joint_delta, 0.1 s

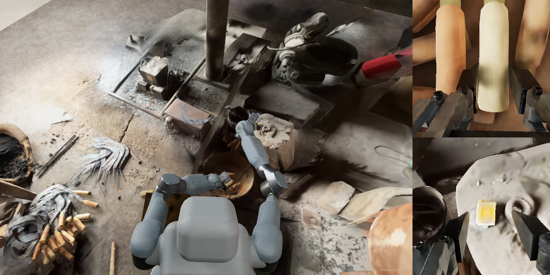R joints 1 72 -23 45 87 -21 62, 816 -344 383, 60 -47 -65, -61 -79 0, 48. L joints 6 -89 84 -50 -87 27 -10, 491 -140 43, 25 -32 -91, -78 -62 0, 28. Camera -85 11 1614, 53 0 -85, 2 -100 2

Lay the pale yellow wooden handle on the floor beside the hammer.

R500500500500500500500499 L499500499497499502498472
